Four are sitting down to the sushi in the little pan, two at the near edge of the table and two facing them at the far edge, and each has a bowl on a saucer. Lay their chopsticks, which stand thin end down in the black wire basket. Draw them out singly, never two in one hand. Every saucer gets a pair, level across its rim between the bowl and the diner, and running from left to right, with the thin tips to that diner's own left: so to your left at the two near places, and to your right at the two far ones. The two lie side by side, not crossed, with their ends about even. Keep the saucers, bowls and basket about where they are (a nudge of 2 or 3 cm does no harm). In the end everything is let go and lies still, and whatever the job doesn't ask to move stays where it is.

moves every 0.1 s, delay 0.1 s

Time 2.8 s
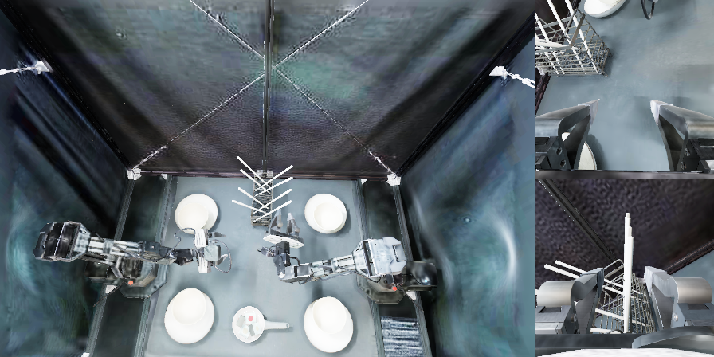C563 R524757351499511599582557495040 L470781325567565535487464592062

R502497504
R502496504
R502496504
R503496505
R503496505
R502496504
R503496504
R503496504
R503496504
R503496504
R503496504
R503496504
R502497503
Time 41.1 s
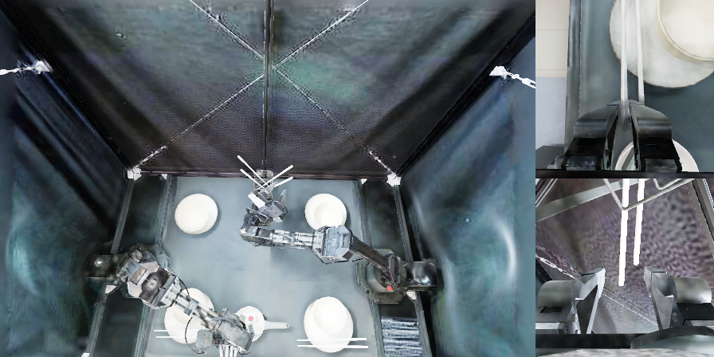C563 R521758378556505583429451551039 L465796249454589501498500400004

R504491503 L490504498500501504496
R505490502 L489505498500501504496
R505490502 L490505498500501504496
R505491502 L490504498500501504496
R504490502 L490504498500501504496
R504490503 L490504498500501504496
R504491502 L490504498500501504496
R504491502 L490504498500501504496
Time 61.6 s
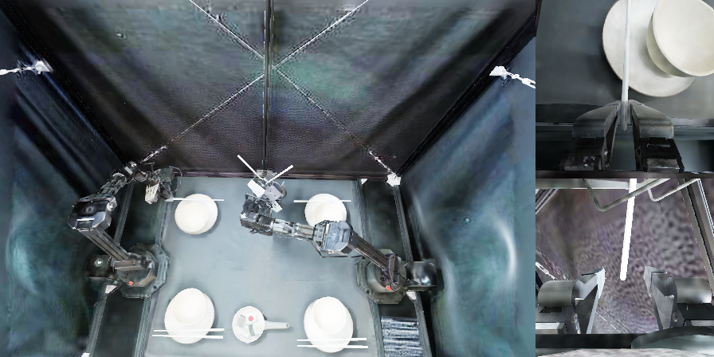C563 R521757387556517581429460558040 L410795378550585482495523597006

R509494511505500499500 L504505495497500498494
R506493505503500499500 L504505494497500498494
R503491501 L504504494497500498494
R502490499 L504504494497500498494
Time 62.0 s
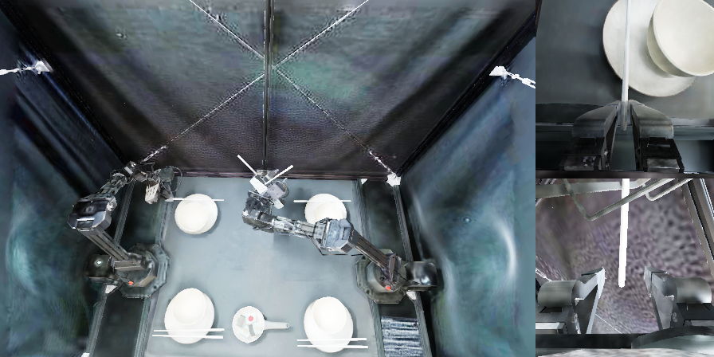C563 R522758391556515581430457557040 L410796378550585482495523597006

R502490499 L504504494497500498494
R502490499 L504504494497500498494
R502489499 L504504494497500498494
R502489499 L504504494497500498494
R502490499 L503504496497500498494
R502490499 L502503496
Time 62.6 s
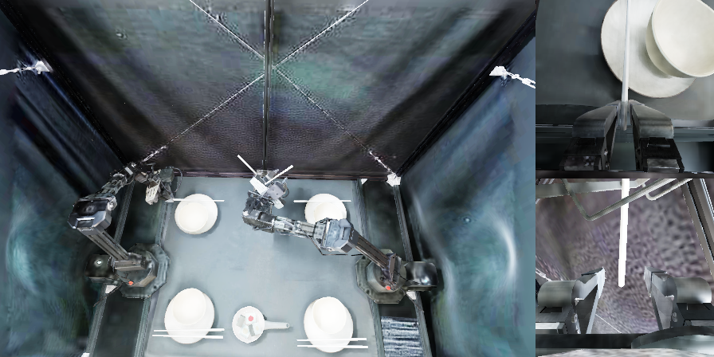C563 R522758391556514581429457556040 L410796378551584482495524597006

R501489499 L501501498
R501490499
R501489499
R501489499
R505487504 L501504499
R510485509503500501500 L501507499
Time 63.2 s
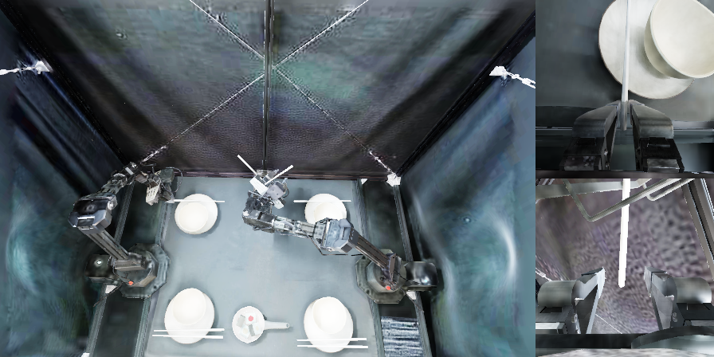C563 R523758391556514582429457556040 L410797377552583480495526596006

R513489515 L501508500
R515491518 L500507500500499500494
R513493515 L501505500
R509494511 L501504500
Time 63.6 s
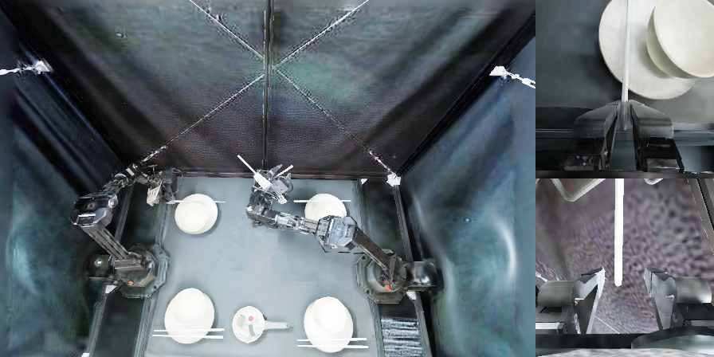C563 R526756395556513582429456556040 L411799377552583480495526596006

R505495505501499501460 L500503500501499500514
R502495502501499500460 L500502500500499500506
R502495501501500500475
R502495501501500500494
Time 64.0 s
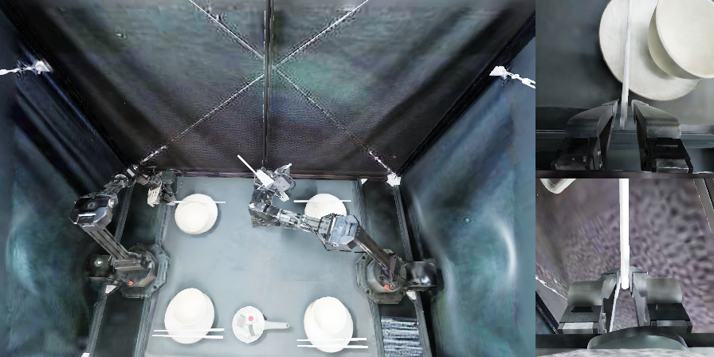C563 R528755397556513582430456555006 L411800377553583481494526596013

R502496501501500500494
R502495500501500500494
R502495500
R504491500 L498493503501500500500
R506487500 L497486505502501501500
R511478501 L496475506
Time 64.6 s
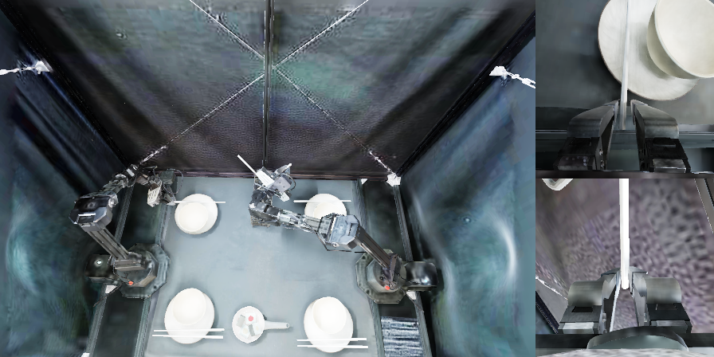C563 R528755397556513582430455555006 L411799376553582480494527596012

R515472502 L496464507503501501500
R520461503 L496459507503500501508
R523453504 L495457507503500501508
R525447504 L496461506503501500517
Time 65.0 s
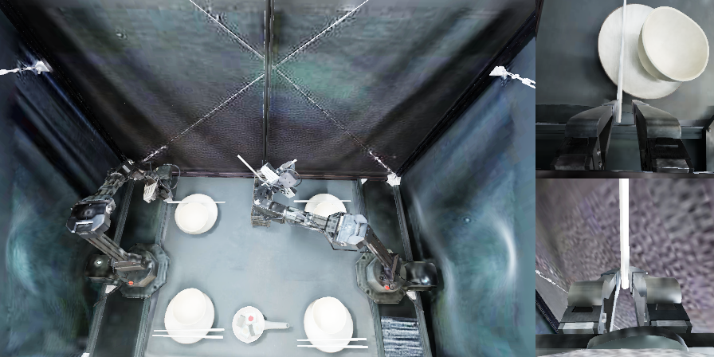C563 R533745398556513582430455555006 L410789377552583480494527596017

R525445503 L496466506503501500513
R523449503500500499494 L497475506503500501515
R520453503 L498482505503500501509
R514465503 L499489505
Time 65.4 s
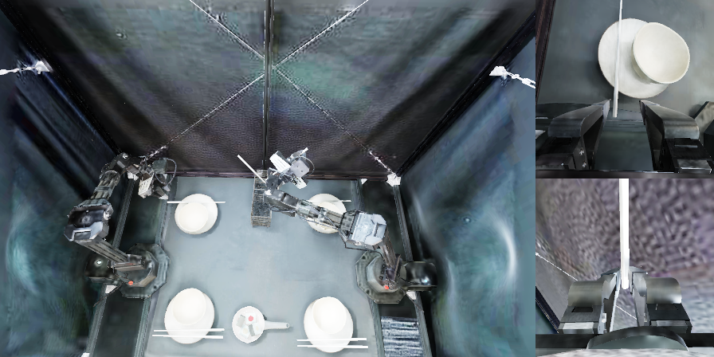C563 R541728399556513582430456555006 L409780377552583480495527596037

R510473502500500500494 L499492505
R505483502 L499494505
R503489501 L499494505
R501494501 L499494505
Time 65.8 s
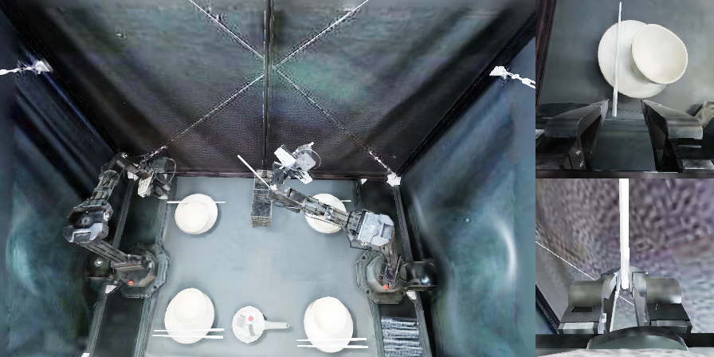C563 R544721399556514582429457556006 L409779377552583480495527596039

R500495501 L499494505
R500495501 L499494505
R501495501 L499494505
R500496501 L499496504
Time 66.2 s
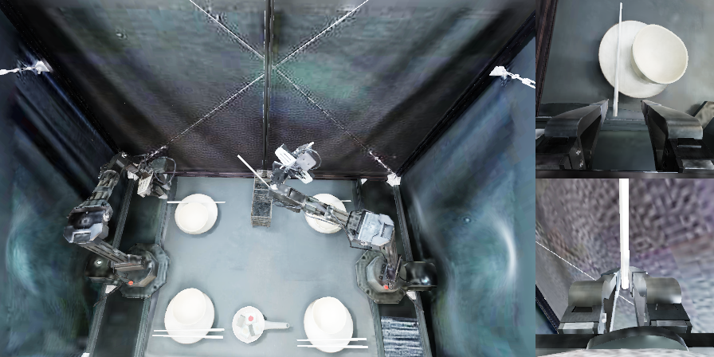C563 R544720399556514582429456556006 L409778378552583481495526596039

R501496501 L499496503
R501495500 L499496503
R501495500 L499497503
R501496501 L499497503
R501496501 L499497503
R501496501 L499498502
R501496501
R501496501
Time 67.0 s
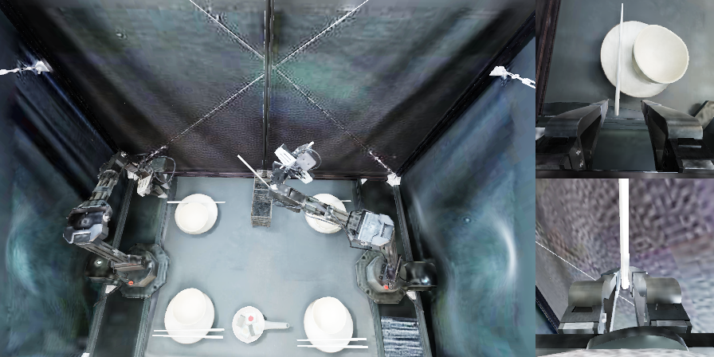C563 R544720399556514582429456556006 L409777378552583482495525597039

R501496501
R500496500
R500497500
hold
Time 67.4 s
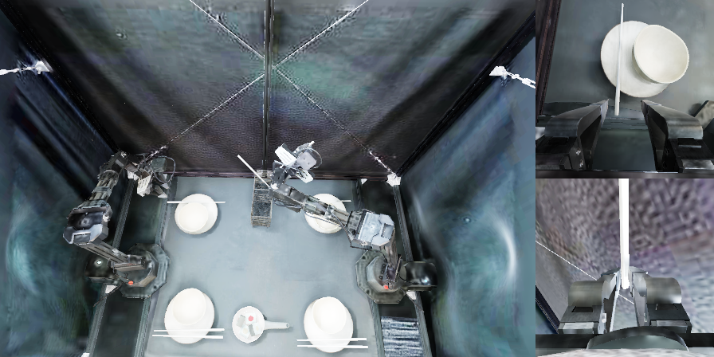C563 R544719399556514582429456556006 L409777378552583482495525597039

hold
hold
R501502499497499502494 L504498500502501502500
R501503499494498503494 L507497498503503503500
R501506495484493506494 L520492495512509509500
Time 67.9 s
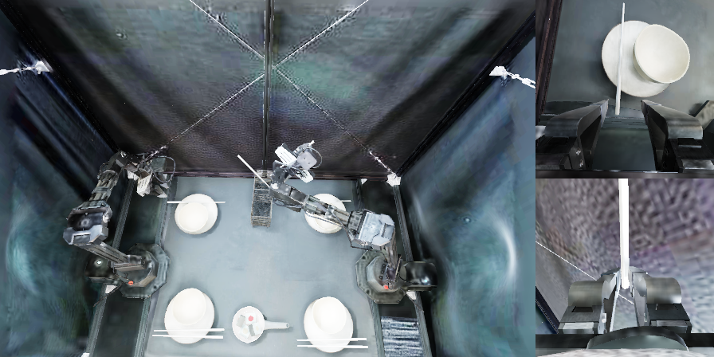C563 R544719399555516582429456556006 L408777379551584483494523597039

R500511491475488508494 L533488492519514514500
R499515488469483504494 L544485494523520515500
R497522486466478499494 L548485500524523515500
R495531486466474491494 L550485508524525515500
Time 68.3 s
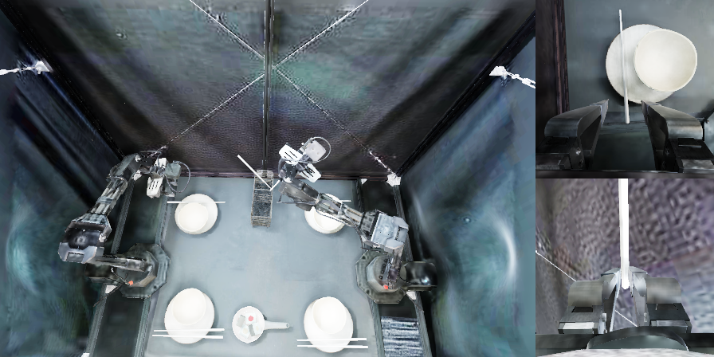C563 R544722396540543581422470555006 L420771378535593497509500600039

R495536486467472487494 L553483517525526515500
R496541488470470482495 L554482520526525514500
R497542489472468480495 L554483521526524513500
R497543490475466479495 L553483520528523512500
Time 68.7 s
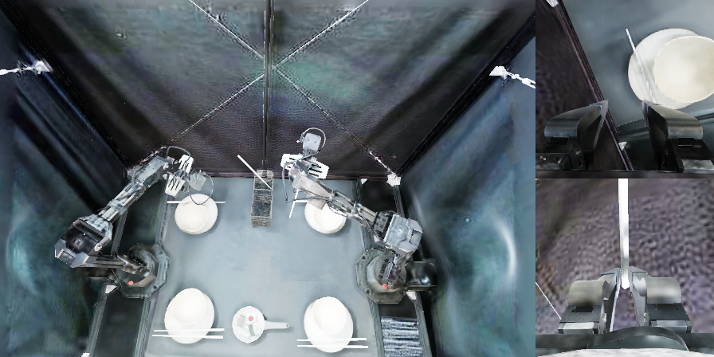C563 R543732392523567571404504527006 L438765382521596518541474588039

R498544491477466479495 L553482520529522511500
R498545491478465481495 L555481518529522510500
R498546490478464482495 L556481517529522509500
R498547489479463486495 L557481517530522509500
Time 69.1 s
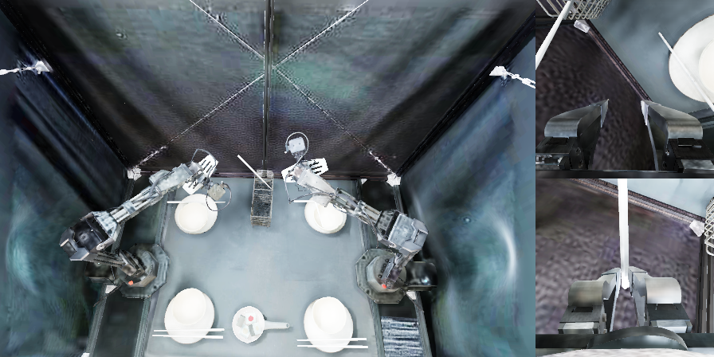C563 R542745389514580559408533477006 L456758388518587545566455561039

R497548489479463489495 L557480516530521509500
R497549488480464494495 L555481515528520508500
R498550487480465497495 L552483515525519507500
R499551488481467501495 L538495517517513504500
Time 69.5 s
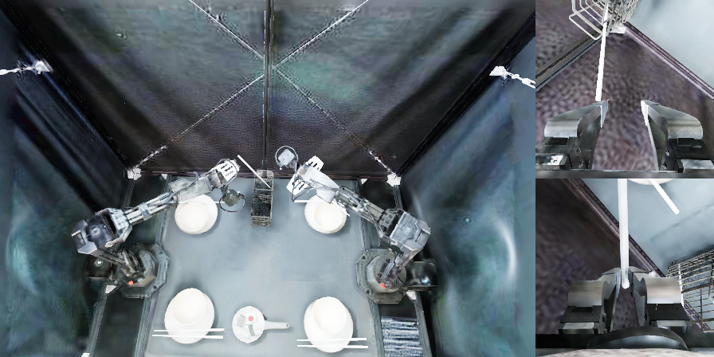C563 R542760386501590543437534430006 L474752393524570568581448526039

R499552489481468504495 L526506519509507502500
R498555491482471507495 L515509515504503501500
R498559493483474508495 L508506510
R498560496484478508495 L504502506
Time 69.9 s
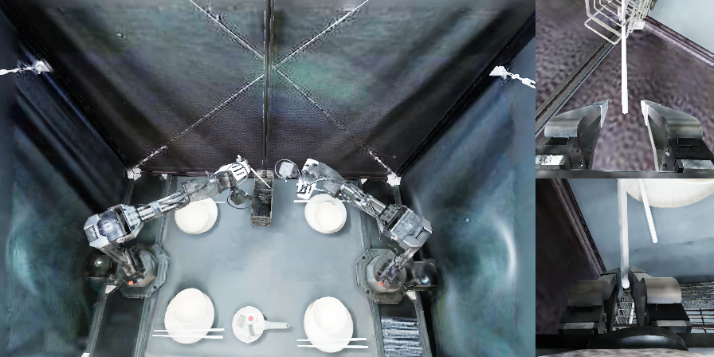C563 R542775384484596522474518405006 L482753398528563572585448513039

R497558497486481509495 L503500503
R498551498489488507495 L503500502
R498546496492494505495 L502500502
R498533494494499503495 L503500502
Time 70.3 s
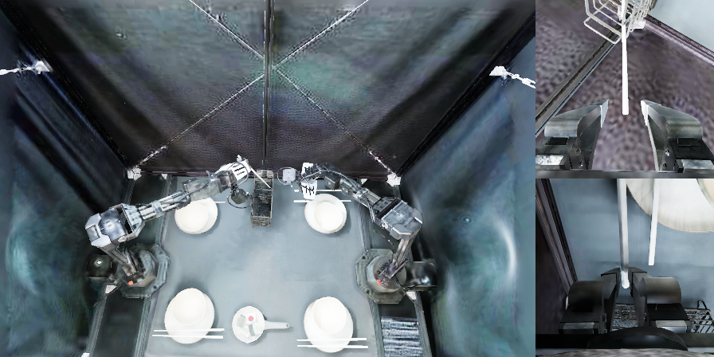C563 R542790386472596507498506400006 L482754399528563572585448512039

R499524493495501501495 L502500502
R499517493495502500495 L502500502
R500513494496502500495 L502500502
R500512493496502500495 L502500502
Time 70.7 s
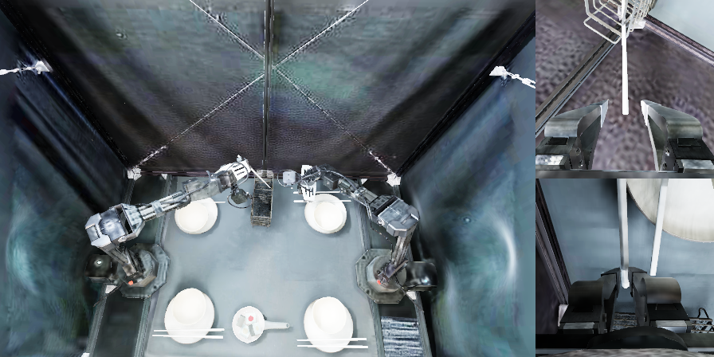C563 R542795386470595505499505400006 L482754399528563572585448513039

R500511494496502500495 L502501502
R500511494496502500495 L502500502
R500511493496502500495 L502501502
R500511493496502500495 L502499501
R500511493496502500495
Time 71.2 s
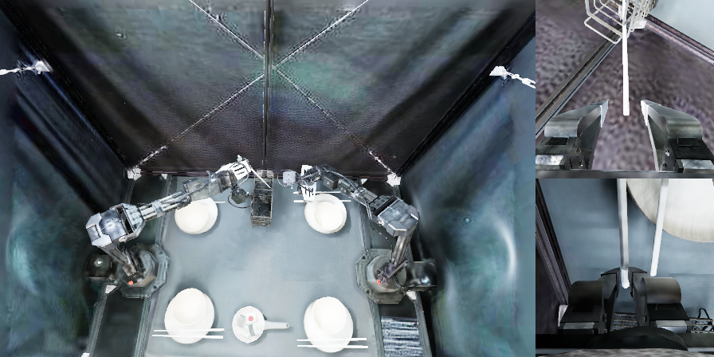C563 R542795386470595505499505400006 L483754399528563573585448512039

R500511493496502500495
R500511493496502500495
R500511494496502500495
R500511493496502500495
R500511493496502500495
R500511493496502500495
R502516491494504500495 L502504505
R504522489493506500495 L503508510
R505524489493507500495 L504512514500501499500
R505524489493507500495 L504512516
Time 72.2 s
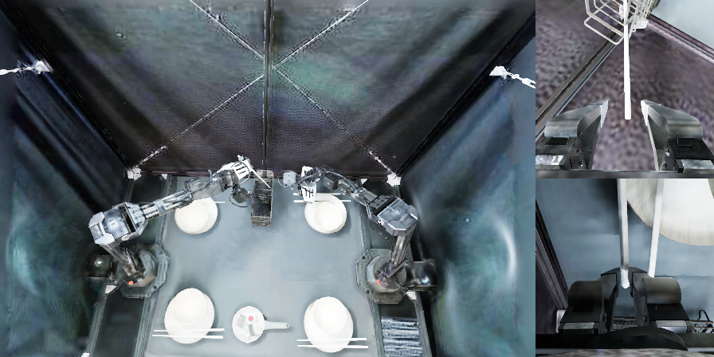C563 R542797385470595504497503400006 L484755401528563573585448512039

R504520490494506500495 L503511514
R503517491495505500495 L502507510
R502514492495504499514 L502503505500500499460
R502513492495503499507 L501501502500500499460
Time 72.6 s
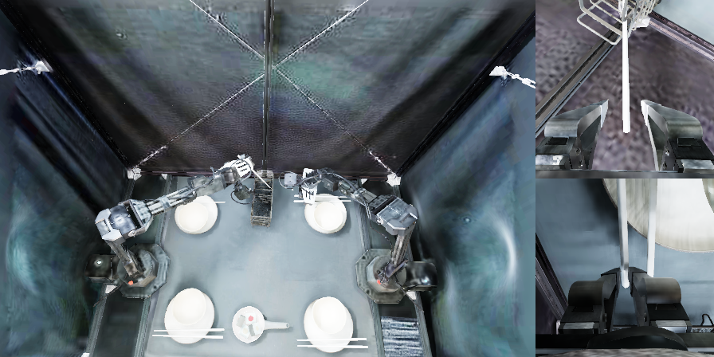C563 R543800384470595504493502400007 L485759405529562572584447511032

R501513492495502499500 L500499501500500500475
R501512493496502500500 L499499501500500500495
R501512492496502500500
R501511492496502499500
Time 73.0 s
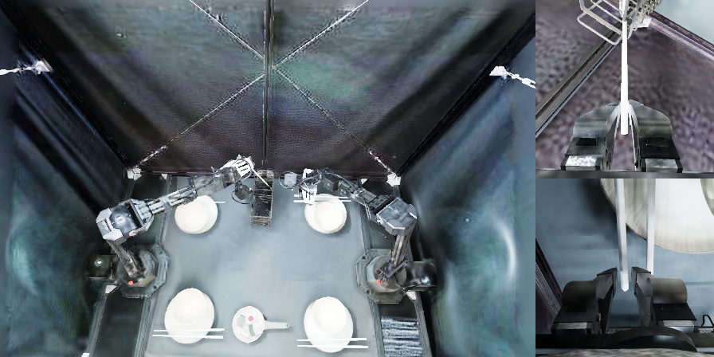C563 R543800384470595503492501400013 L485759405529562573584447511005

R501511493496502499500
R500502495497501500500 L496494501
R498493497498501501500 L493489501
R500481498 L489479502
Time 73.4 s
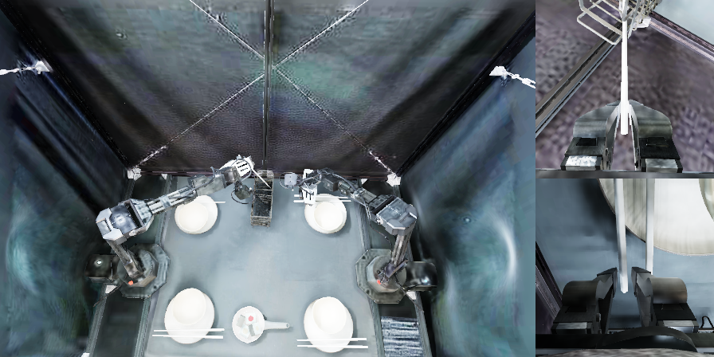C563 R544801384471596503493501400013 L485759405529563572584447512005

R501469499 L485470502
R502464499499502501507 L481456501
R503463499498502501507 L478448500
R502466498498502501516 L477441498
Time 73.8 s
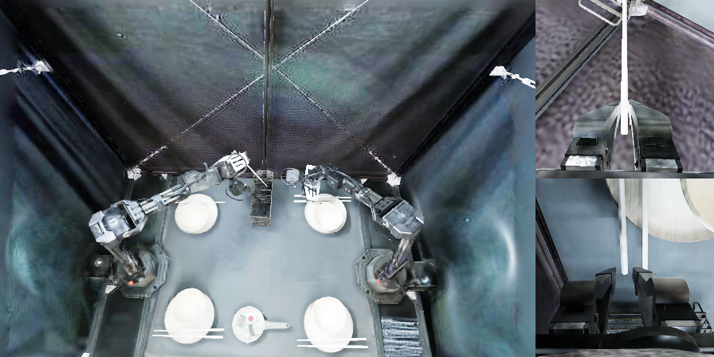C563 R545792384471596503494501400015 L481753406529563572585449511005

R502471498498502501513 L476439497
R500481498498502502515 L479441496
R499489498498502502509 L480445495
R497496498498502502505 L486459495
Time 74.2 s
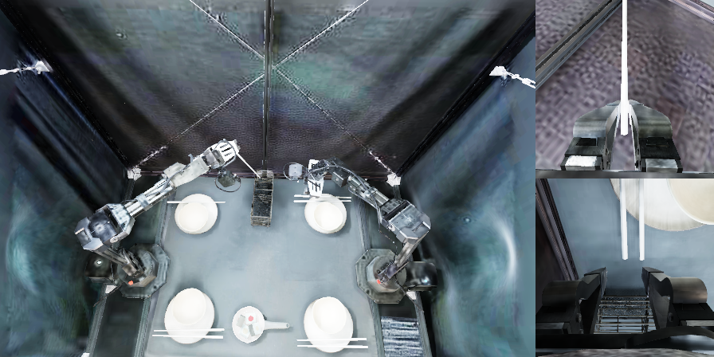C563 R547781384471596503494501400037 L473732406529563572585448511005

R496499498498502502500 L489469496
R495500498498502502500 L495482497
R496501498498502501500 L497490498
R496501498498502501500 L498493498
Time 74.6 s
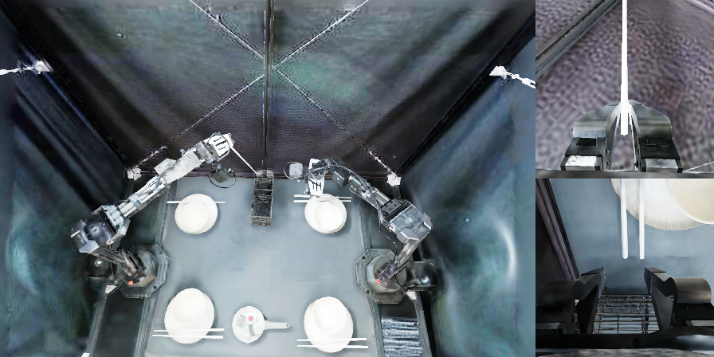C563 R547780384471596503494501400040 L470723405529563572584448512005

R496501498498502502500 L498494498
R495501498498502502500 L498494498
R496501498498502502500 L499495499
R495501497498502502500 L498495499
R495501497498502502500 L499495499
R495501497498502502500 L498495499
R495501497498502502500 L498495499
R495502497498502502500 L498495499
R496502497498502502500 L498495499
R496502498498502502500 L498495499
R496502497498502501500 L498495499
R496502496498502501500 L498495499
